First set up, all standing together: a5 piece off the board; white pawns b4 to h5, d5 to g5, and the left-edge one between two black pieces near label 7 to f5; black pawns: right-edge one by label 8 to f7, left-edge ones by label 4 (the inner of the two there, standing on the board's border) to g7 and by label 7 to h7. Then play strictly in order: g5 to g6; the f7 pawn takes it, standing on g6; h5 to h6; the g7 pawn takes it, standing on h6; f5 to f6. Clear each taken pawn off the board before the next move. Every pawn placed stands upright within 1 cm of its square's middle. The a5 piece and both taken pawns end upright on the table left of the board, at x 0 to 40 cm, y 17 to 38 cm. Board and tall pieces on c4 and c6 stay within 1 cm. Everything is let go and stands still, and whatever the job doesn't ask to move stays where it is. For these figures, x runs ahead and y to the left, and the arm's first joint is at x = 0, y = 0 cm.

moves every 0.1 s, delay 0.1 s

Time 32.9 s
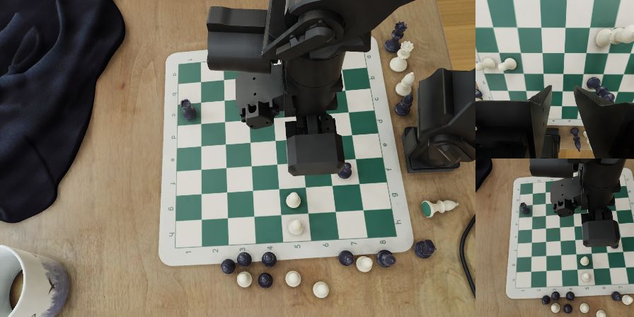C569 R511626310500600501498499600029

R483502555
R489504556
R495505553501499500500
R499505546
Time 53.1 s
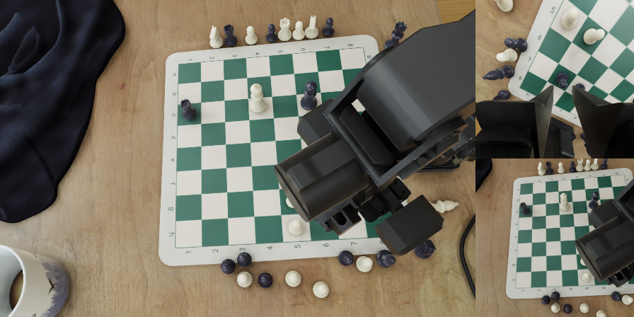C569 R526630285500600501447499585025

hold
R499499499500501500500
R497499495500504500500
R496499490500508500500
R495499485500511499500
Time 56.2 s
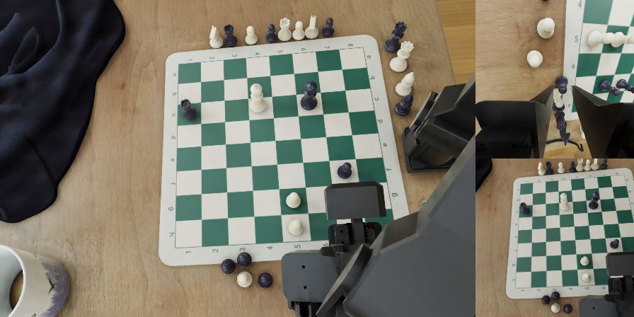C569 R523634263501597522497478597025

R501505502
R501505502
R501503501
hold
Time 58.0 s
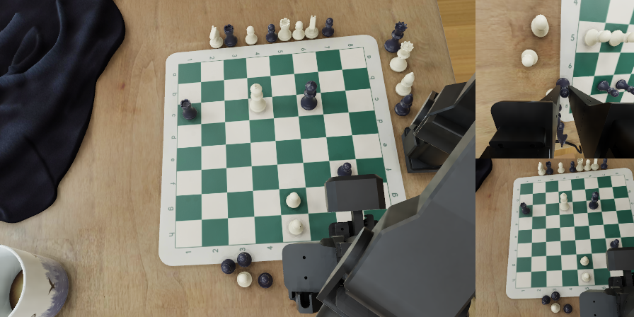C569 R523634265501598518497482598009

R503493509485500501492
R502496505491500500492
R500499501497500500492
R500500499
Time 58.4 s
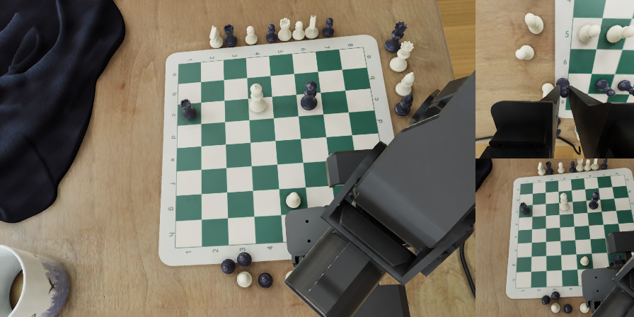C569 R524632267501600501497499600009

hold
hold
R501500504
R502501507
R502501508
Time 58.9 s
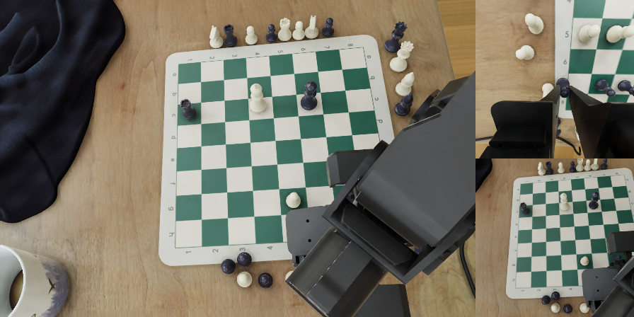C569 R525632268500600501498499600009

R501501507
R502501507
R502501507
R501500504
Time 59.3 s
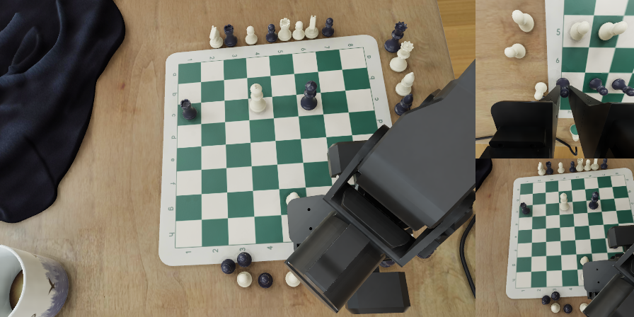C569 R525632271500600501498499600009

R501501504
R501502504
R501502504
R501502504
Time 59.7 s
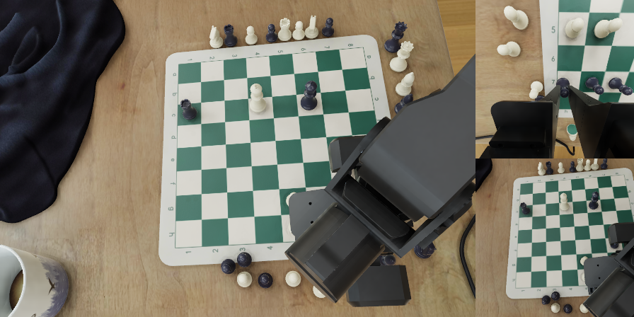C569 R526633273501600501498499600009

R501502505
R501502505
R500502503
R501503502
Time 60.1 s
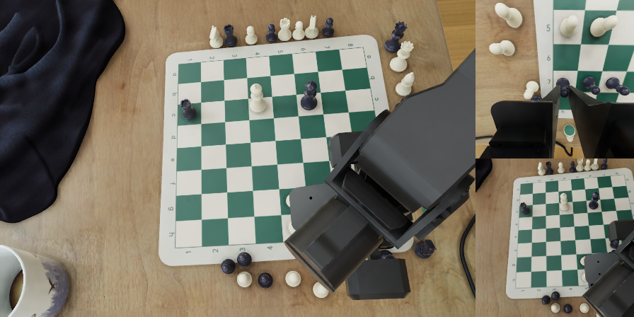C569 R526633274501600501498499600009

R500503502
R501504502
R500504502
R500503501
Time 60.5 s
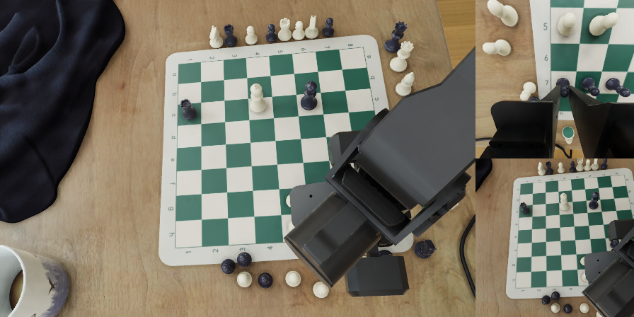C569 R526635275501600501498499600009

hold
hold
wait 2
R500500500500500500517
R500499500500500500517
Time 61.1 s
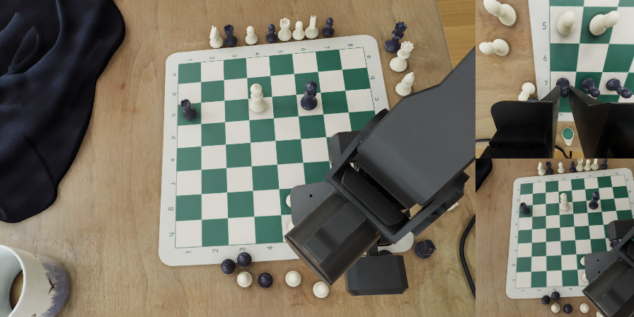C569 R526635275501600501498499600009

R500494500500500500515
R500488500
R500484500
R500484500
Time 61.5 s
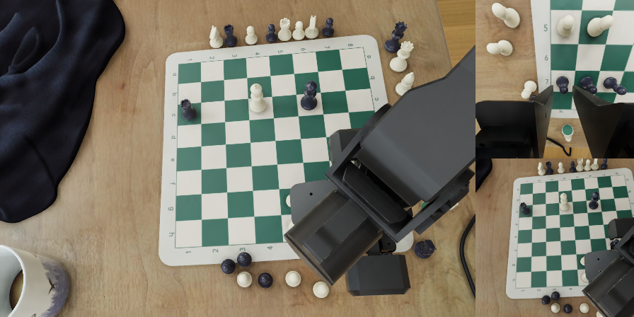C569 R526631275501600501498499600025

R499488500
R500495500
hold
hold
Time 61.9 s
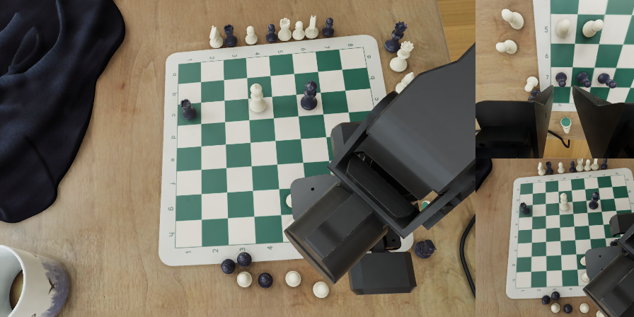C569 R526629275501600501497499600025

hold
R500500492
R503502473
R508504458
R509505464
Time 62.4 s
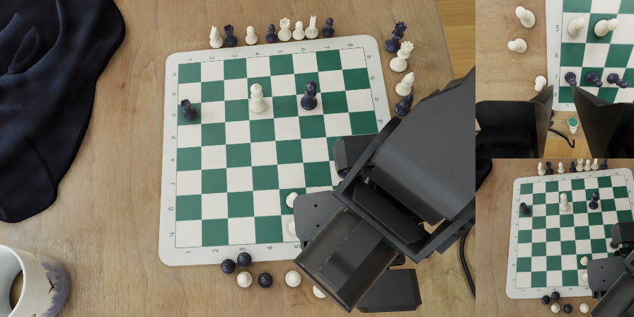C569 R528629266500600501497499600025

R506503483
R501501496
hold
hold
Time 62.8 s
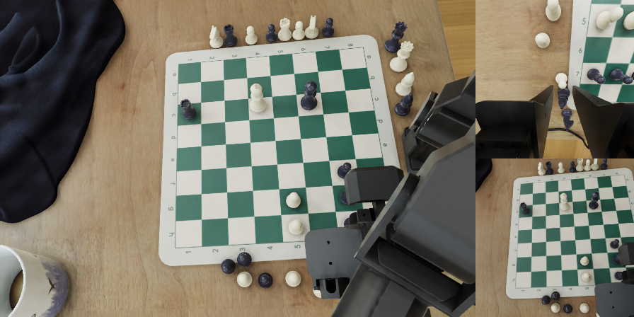C569 R529630262500600501498499600025

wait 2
R500502500
R500504500
R500505501
R500505501
R500505500
R500505500
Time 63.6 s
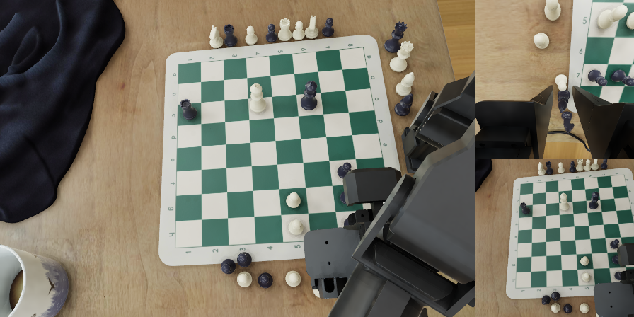C569 R529632262500600501498499600025

R500505500
R500505500
R501505500
R500505500
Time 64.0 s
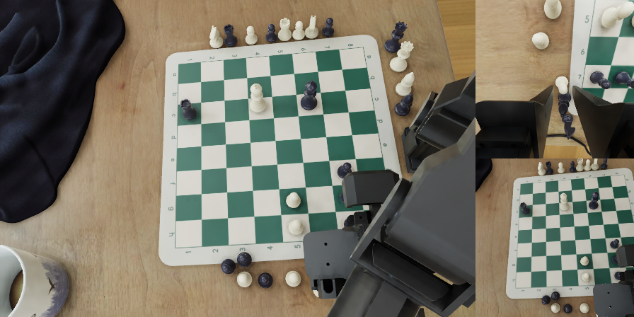C569 R529634262500600501498499600025

R500504500
R500504501
R500503501
hold
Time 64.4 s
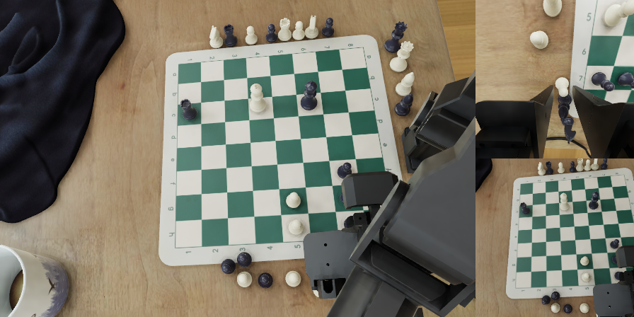C569 R529635262500600501498499600025

hold
hold
R500500499500500500475
R500500500500500500475
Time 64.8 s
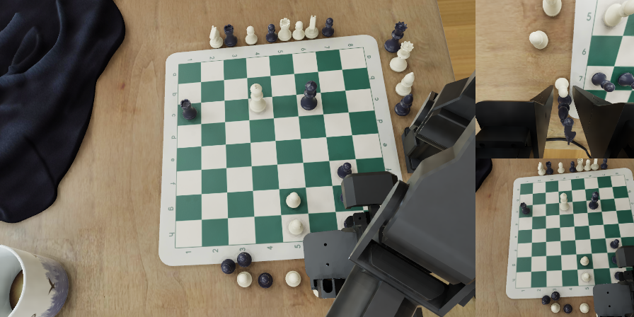C569 R529636262500600501498499600011

R500500500500500500489
R500500500500500500492
R500500500500500500492
R500500500500500500492
R500494500
R500488501
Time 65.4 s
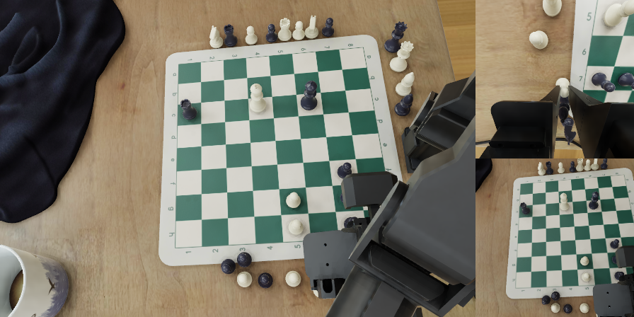C569 R529635262500600501498499600009

R500485501
R500489500
R500495500
hold
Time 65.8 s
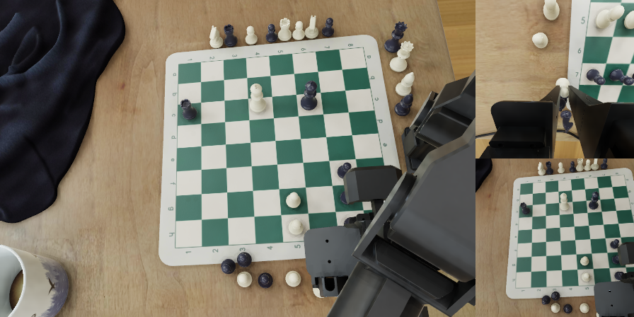C569 R529631262500600501498499600009

hold
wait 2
R497499501
R491498505
R483495510
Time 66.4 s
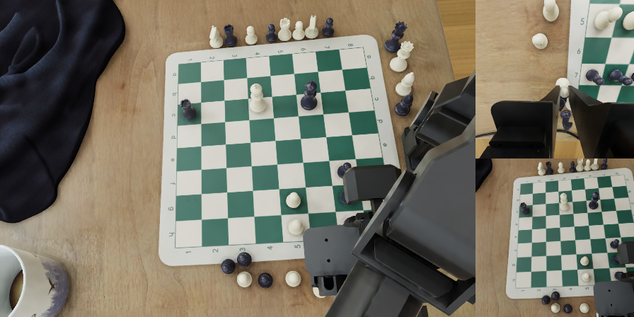C569 R527631263500600501498499600009

R476493517
R472491524
R470490530
R472490535
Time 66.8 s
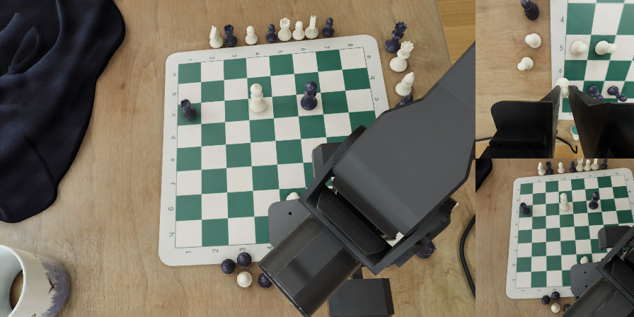C569 R517627272500600501498499600009

R475490538
R479490539501500501492
R483490537
R488491533
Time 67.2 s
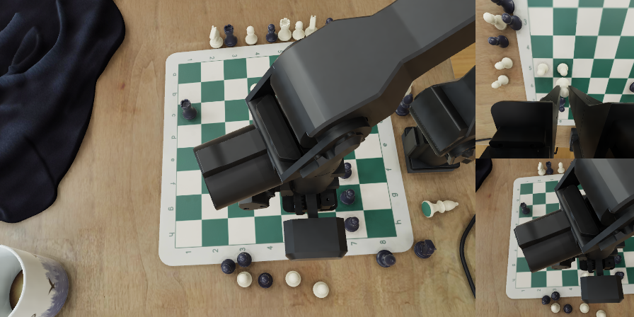C569 R509624285501600501498499600009

R492493526
R496496516
R498498506
hold
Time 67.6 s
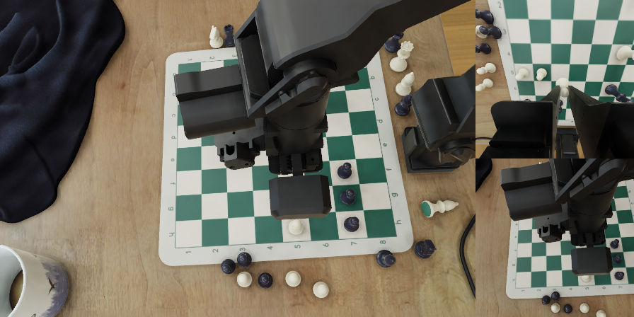C569 R506622294500600501498499600009

hold
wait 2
R500506499
R500510500
R500512500
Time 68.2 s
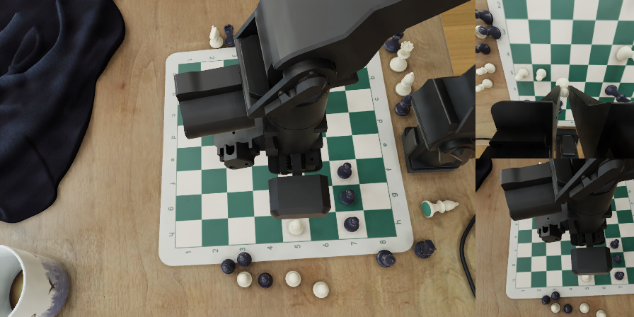C569 R506623294500600501498499600009

R500511500
R500510500
R500509500
R500507500
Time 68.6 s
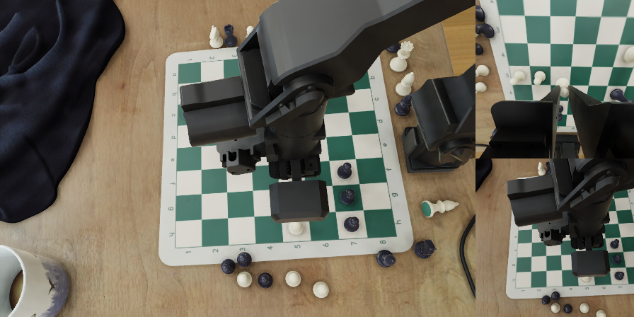C569 R506627294500600501498499600009

R500506500
R501506500
R500506500
R500506500
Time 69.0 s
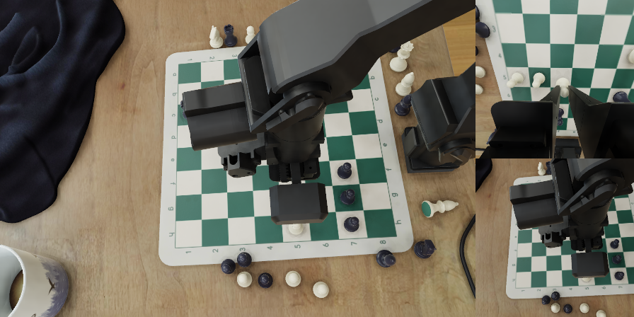C569 R506630294500600501498499600009

R500505500
R501505500
R501505500
R500505500
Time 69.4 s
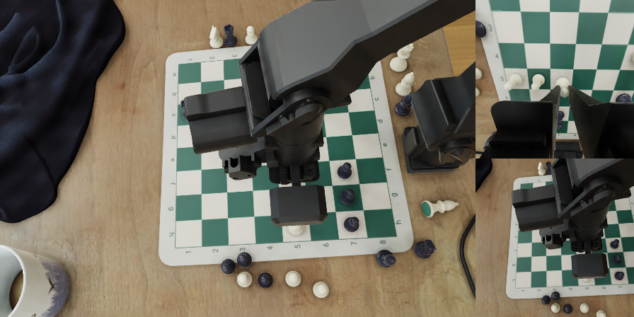C569 R506631294500600501498499600009

R500505500
R500505500
R501506500
R500505500
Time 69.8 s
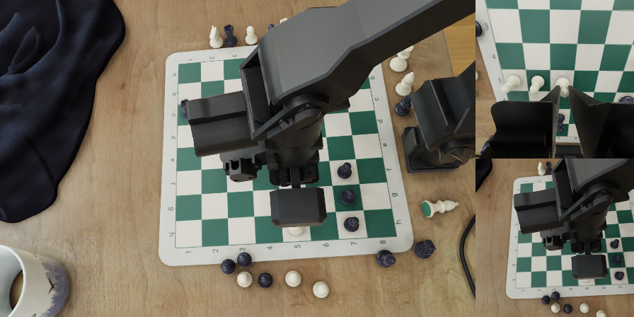C569 R506633294500600501497499600009

R500505500
R500504500
R501502500
hold
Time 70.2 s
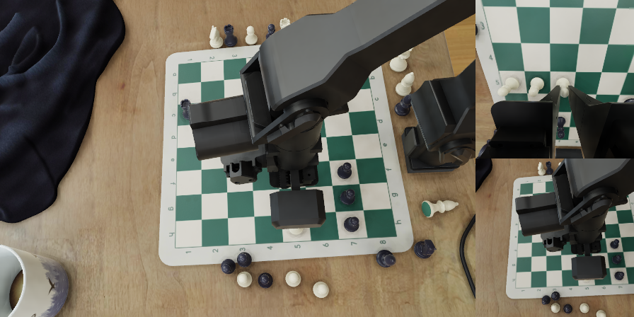C569 R506635294500600501497499600009

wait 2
R500500500500500500517
R500500500500500500517
R500494500500500500515
R501488500
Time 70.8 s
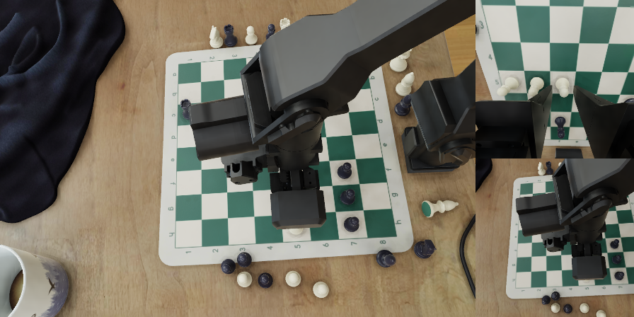C569 R506634294500600501498499600025

R500484500
R500486500
R499493500
R499498500
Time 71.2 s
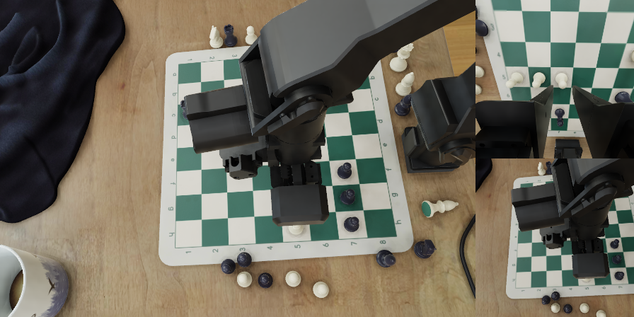C569 R507630294500600501498499600025

R499499500
hold
R499500490
R499500472
R500500466
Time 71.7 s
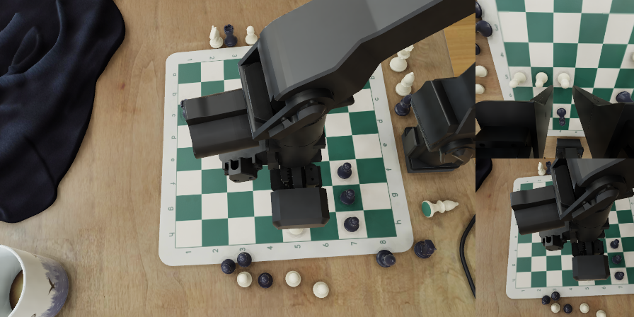C569 R507630289500600501497499600025

R500500481
R500500495
hold
hold
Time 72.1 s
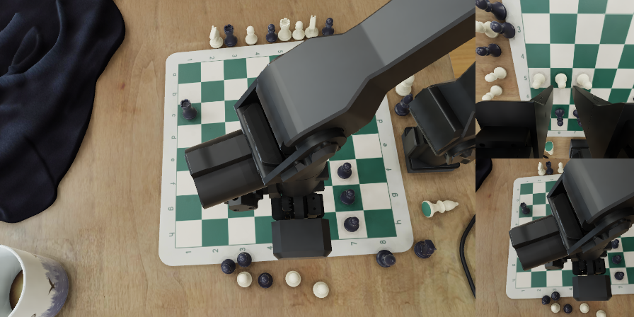C569 R507630284500600501498499600025

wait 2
R499502500
R500504500
R501505500
R500505500
R500505500
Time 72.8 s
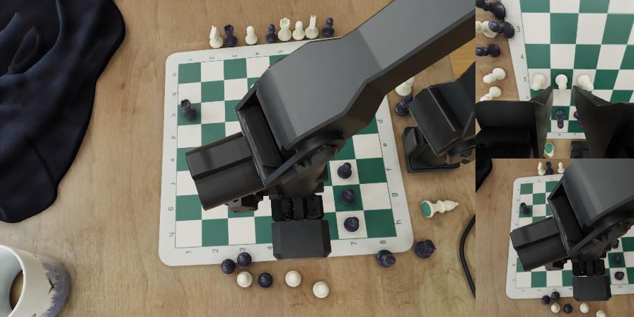C569 R506631284500600501498499600025

R501505500
R500505500
R500505500
R501505501
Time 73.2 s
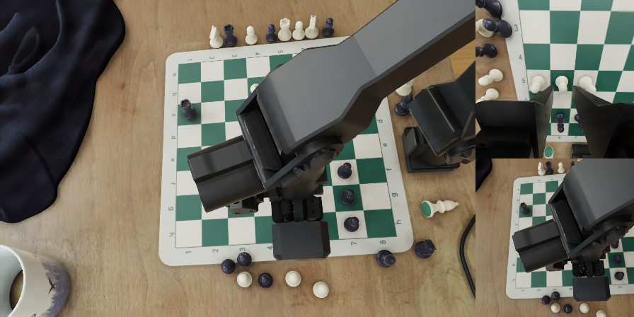C569 R506633284500600501498499600025

R501505501
R500505500
R500505500
R501503500
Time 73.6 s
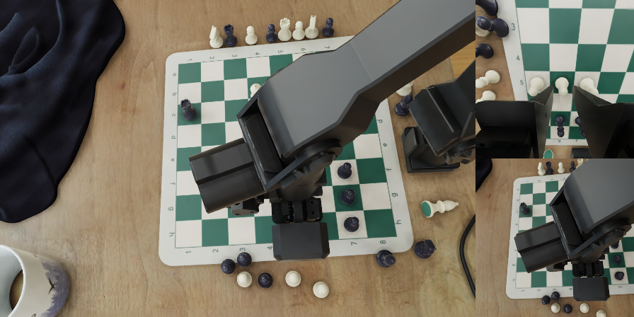C569 R507635284500600501498499600025

hold
hold
hold
R500500500500500499475
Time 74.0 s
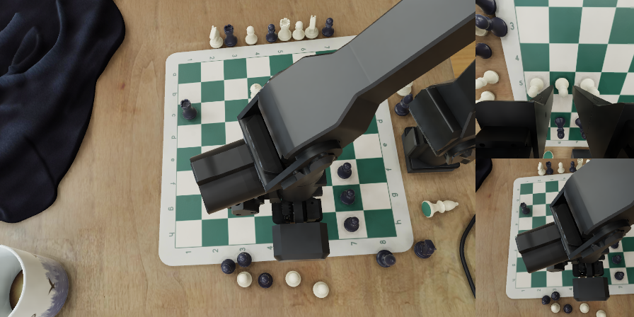C569 R507635284500600501498499600025

R500500500500499499475
R500500500500500500489
R500500500500500500492
R499500500500500500492
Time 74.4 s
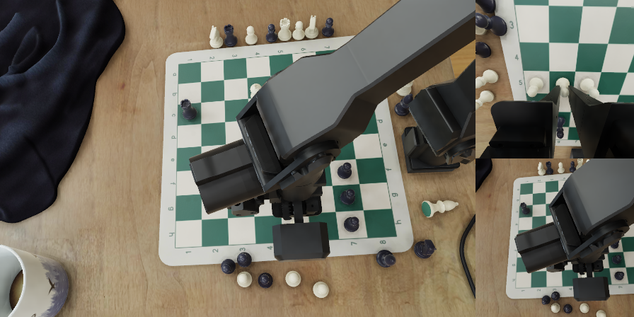C569 R507635284500600501497499600009

R500500500500500500492
R501498500
R503496500
R506493500
R510492500
R513492501
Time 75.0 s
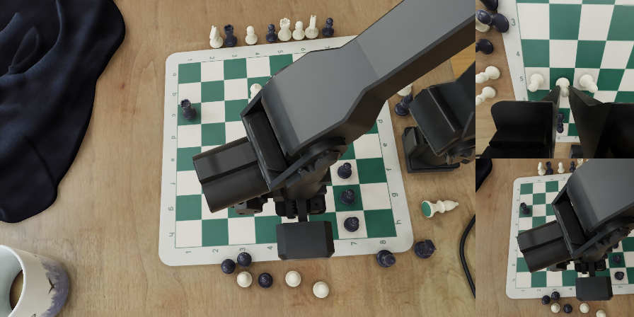C569 R509633284500600501497499600009

R511494501
R505497500
hold
hold
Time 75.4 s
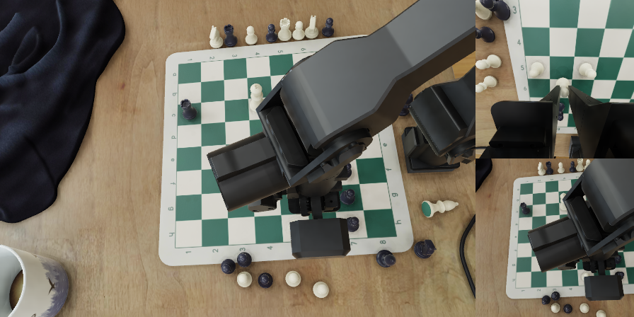C569 R512631285501600501497499600009

hold
R502500500
R505501500
R506501500
R506501500
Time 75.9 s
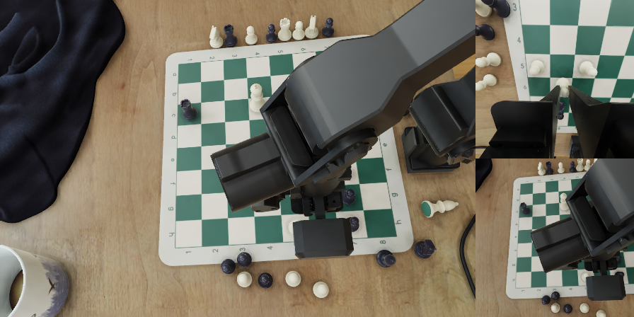C569 R513631284500600501497499600009

R506502500
R504501500
R502501500
R502502500
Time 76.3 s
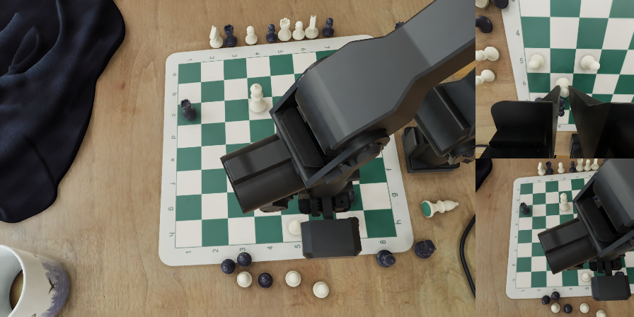C569 R515632284500600501497499600009

R504503500
R504504500
R503503500
R502503500
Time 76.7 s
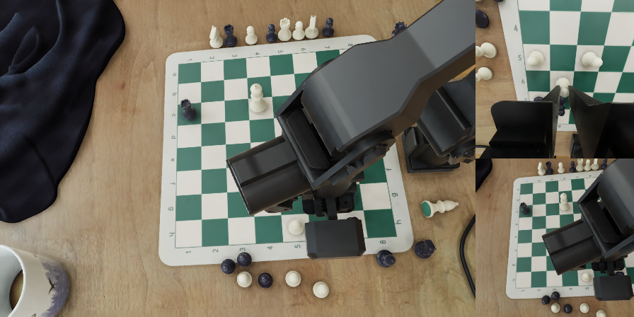C569 R516633285500600501497499600009

R501504499
R500504500
R501505500
R501504500
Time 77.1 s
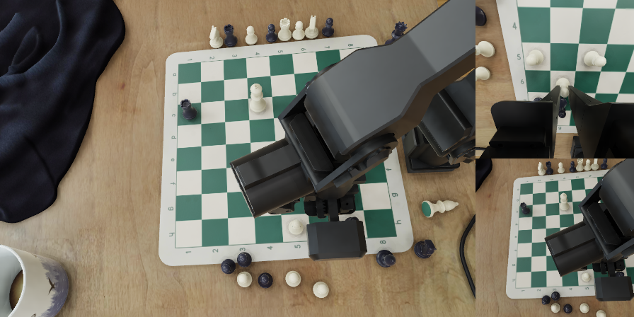C569 R516634284500600501497499600009

R501502500
hold
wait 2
R500500500500500500517
R500500500500500500517
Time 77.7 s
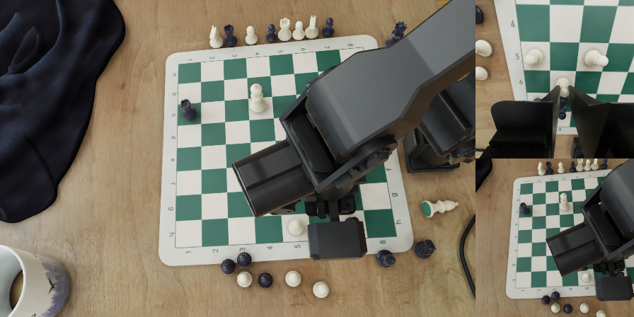C569 R517635284500600501497499600009

R500494500500500500515
R500488500
R500484500
R500486500
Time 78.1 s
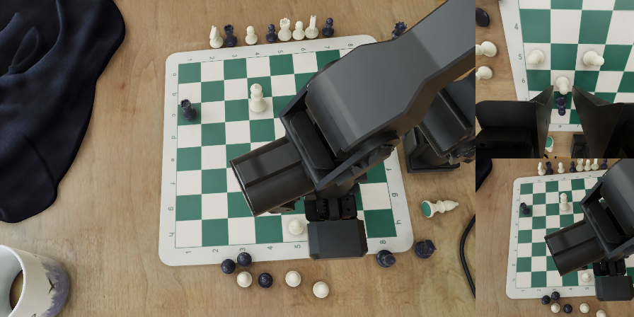C569 R517632284500600501497499600024

R500492500
R500497500
hold
hold
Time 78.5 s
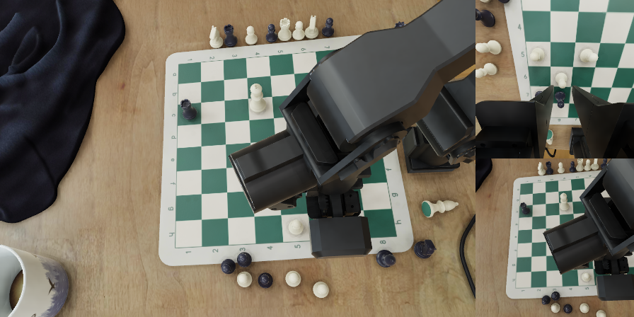C569 R517630285501600501497499600024

R499502500
R499504500
R500505500
R500505500
R500505500
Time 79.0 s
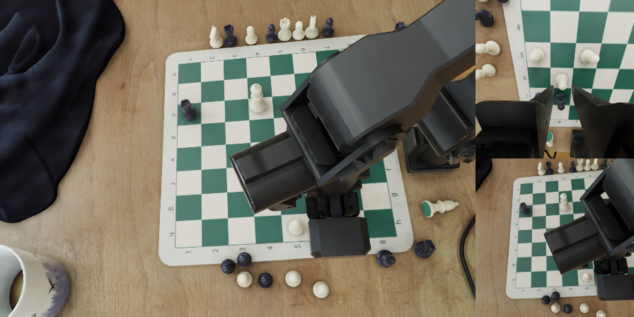C569 R517631284500600501497499600024

R500505500
R500505500
R500505500
R500505500
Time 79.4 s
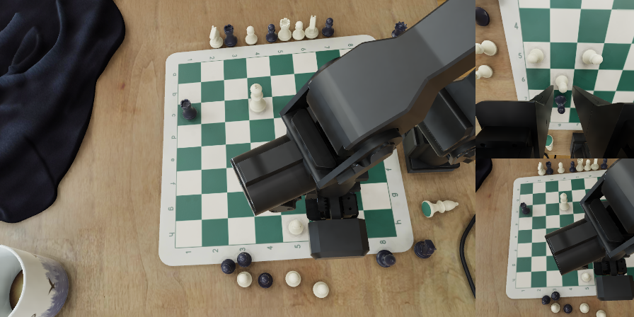C569 R517633284500600501497499600024

R500505501
R500505500
R500505500
R500503500
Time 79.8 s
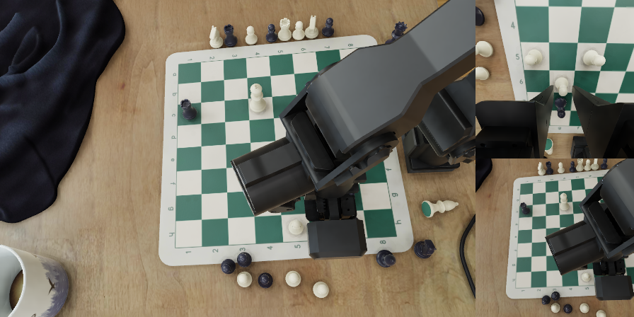C569 R516635285500600501498499600024

hold
hold
hold
R500500500500500500475
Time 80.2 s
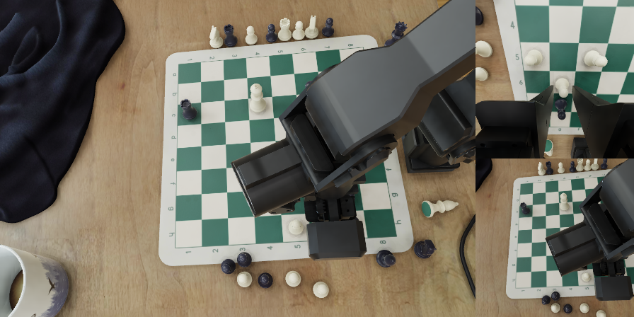C569 R516635285500600501497499600024

R500500500500500500475
R500500500500500500489
R500500500500500500492
R500500500500500500492
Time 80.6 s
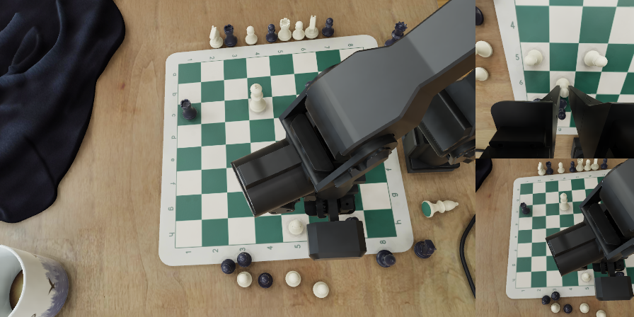C569 R516635285500600501497499600009

R500500500500500500492
R500494500
R501488500
R500485500
R500491500
R499497500
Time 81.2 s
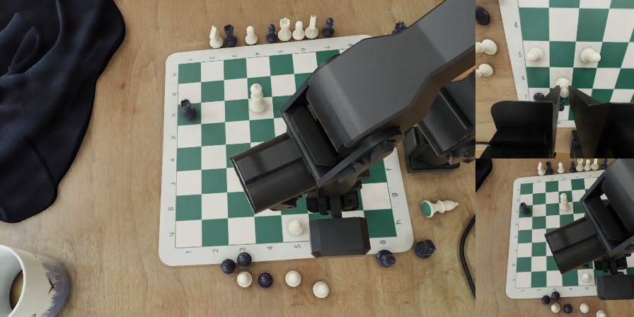C569 R517631285501600501497499600009

hold
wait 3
R499500496
R497499484
R496499468
